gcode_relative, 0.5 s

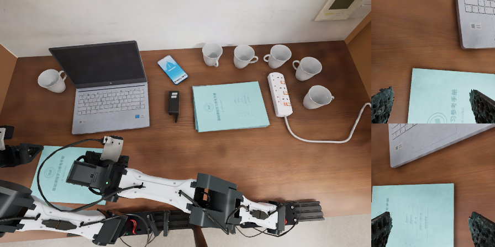R 224 301 100, 55 39 -74, -7 -86 -50, 83. L 271 578 93, 50 -26 -83, -6 -96 26, 84. Camera 66 25 789, 36 -2 -93, -6 -100 -1

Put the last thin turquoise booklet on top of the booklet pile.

T1 G91 G1 X-4.2 Y14.6 Z-3.0 A0.0 B-1.1 C-0.3 S83.4
T2 G91 G1 X-5.4 Y2.1 Z-6.0 A1.1 B0.7 C-1.6 S84.0
